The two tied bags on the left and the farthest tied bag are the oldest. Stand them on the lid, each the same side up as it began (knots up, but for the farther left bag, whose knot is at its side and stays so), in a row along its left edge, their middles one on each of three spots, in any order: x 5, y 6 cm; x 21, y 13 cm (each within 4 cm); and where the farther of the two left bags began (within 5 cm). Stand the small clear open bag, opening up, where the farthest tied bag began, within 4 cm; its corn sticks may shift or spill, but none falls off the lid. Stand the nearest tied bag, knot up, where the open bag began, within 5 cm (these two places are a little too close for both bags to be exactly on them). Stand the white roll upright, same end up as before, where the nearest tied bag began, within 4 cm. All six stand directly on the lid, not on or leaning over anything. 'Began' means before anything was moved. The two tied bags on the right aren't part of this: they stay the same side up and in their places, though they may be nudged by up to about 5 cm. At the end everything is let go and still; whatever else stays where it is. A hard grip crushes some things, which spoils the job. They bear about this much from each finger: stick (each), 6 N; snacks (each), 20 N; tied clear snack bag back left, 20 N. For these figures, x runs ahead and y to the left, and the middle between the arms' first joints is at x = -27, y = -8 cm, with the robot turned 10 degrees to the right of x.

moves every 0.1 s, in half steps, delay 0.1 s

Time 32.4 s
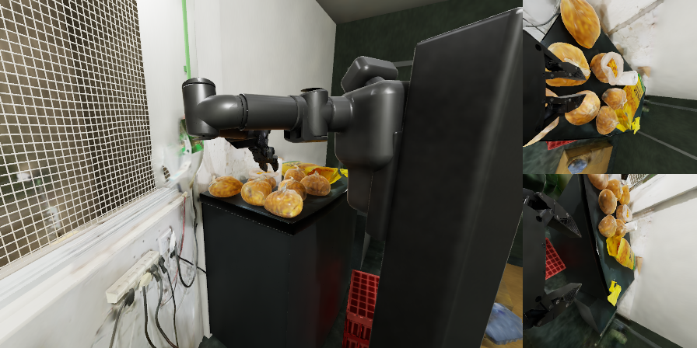C515 R682547520452557567581499558103e692559419 L511565512519561577597497478035e467504387

L433500638500454488500e476514632
L438508631497452490500e488516634
L446518618493450489500e499516631
L459526599489452489500e509518626
L471532581487454490500e519518617
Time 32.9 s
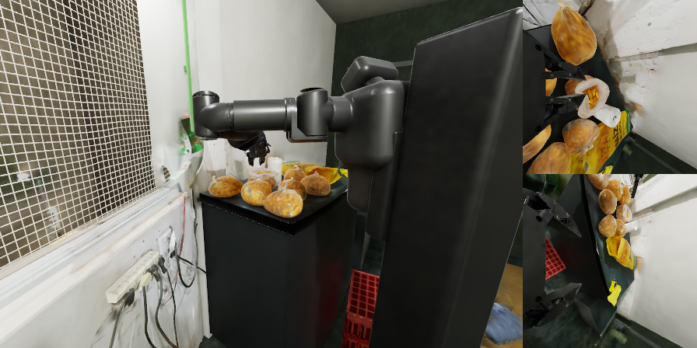C515 R682547520452557567581499558103e692559419 L492566544489562577596487524035e463507418

L484536562485458490500e524516606
L496536546483464492500e528514591
L500534530485472494500e527514572
L508524519489480494500e521510551
L505518509492488497500e514506530
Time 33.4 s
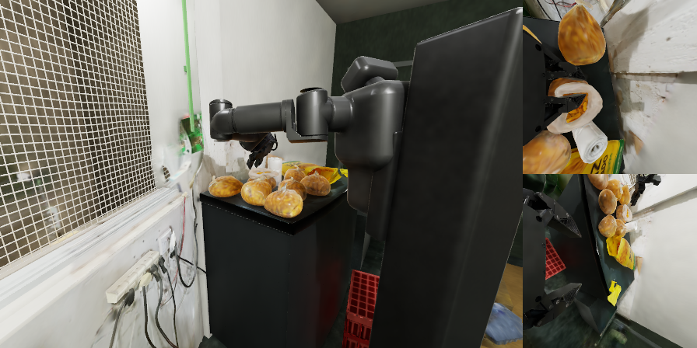C515 R682547520452557567581499558103e692559419 L488573556470573561581486557035e469511440

L503508506e506504513
L500504502
hold
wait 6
L500518500e502508502
L500552500e505520505
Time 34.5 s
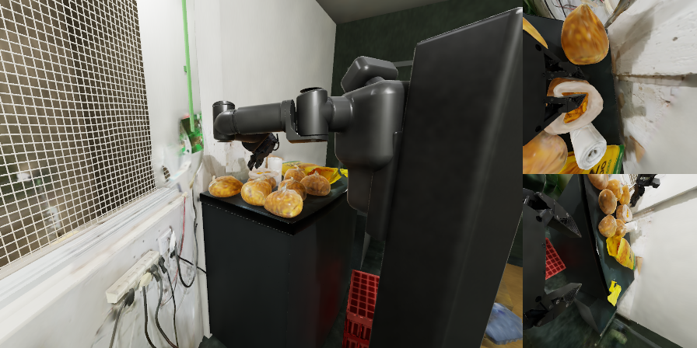C515 R682547520452557567581499558103e692559419 L488575557468575559579486560035e470512443

L502566498e507524505
L503546494e504514503
L501516496
L500504498
L500504498
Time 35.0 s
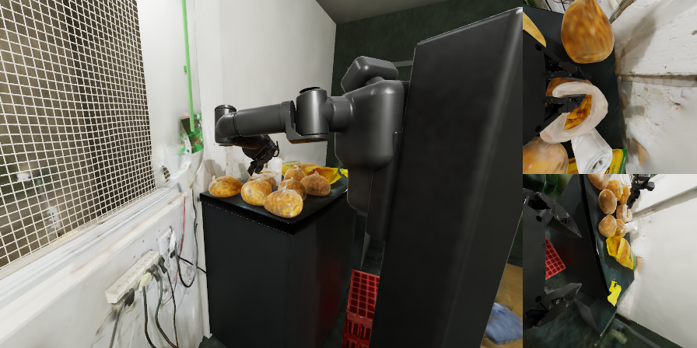C515 R682547520452557567581499558103e692559419 L488583557468574559579486560035e471515444

L500504498
L500504498
L500504498
L500504498
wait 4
L500502498500500500495
L500502498500500500495
L500502498500500500491
L498502498498500500491
L496502497498498500491
L496502499500498500491
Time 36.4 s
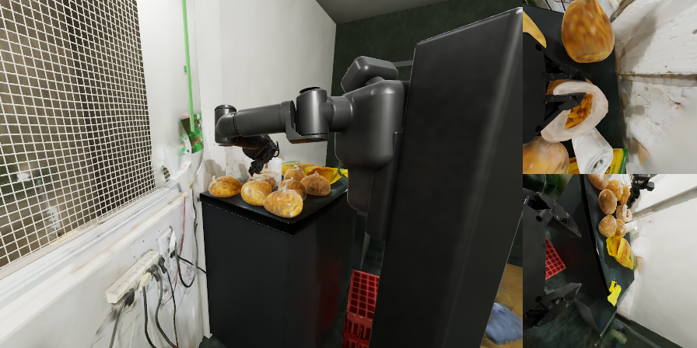C515 R682547520452557567581499558103e692559419 L489583557469575559579486560026e471515444

L498500502500500500491
L500500500500500500491
L500498500500500500491
L500500500500500500492
L500500500500500500493
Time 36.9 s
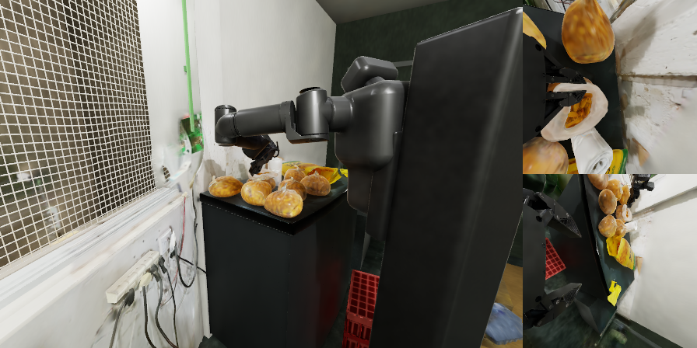C515 R682547520452557567581499558103e692559419 L488584557468575559579486560016e471515444

L500500500500500500493
L502500500500500498495
hold
hold
hold
